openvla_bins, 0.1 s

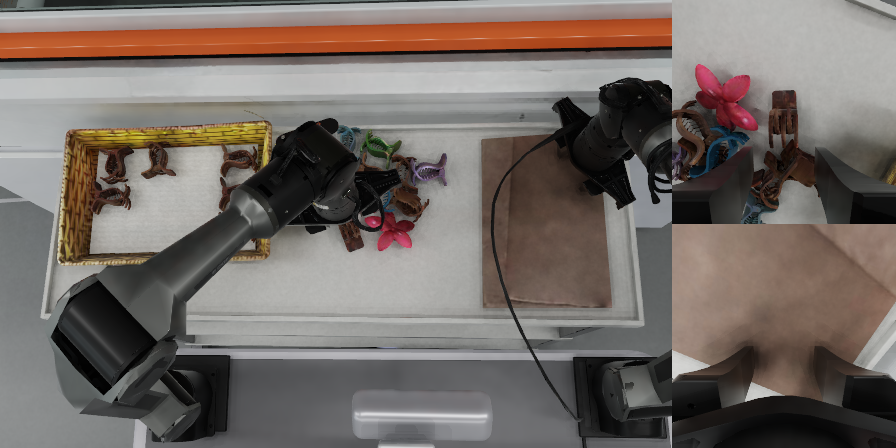R 346 -80 928, 7 21 97, -46 -86 22, 51. L 9 -14 865, 12 22 97, -94 33 4, 44. Camera 846, -9 -25 -96

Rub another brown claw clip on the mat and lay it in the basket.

128 128 128 128 128 128 148 127 128 127 128 128 128 133
